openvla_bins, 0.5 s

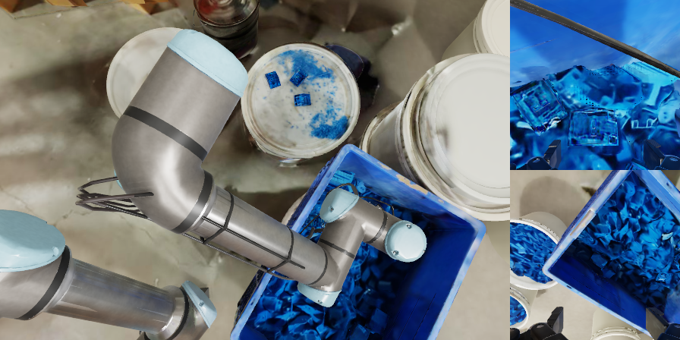R 120 431 429, 49 12 87, -11 -97 19, 87. L 275 144 852, -3 3 100, 78 -63 4, 88. Camera 1434, 0 -19 -98

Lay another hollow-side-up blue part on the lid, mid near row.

128 128 128 128 128 128 254 128 128 129 128 128 128 255
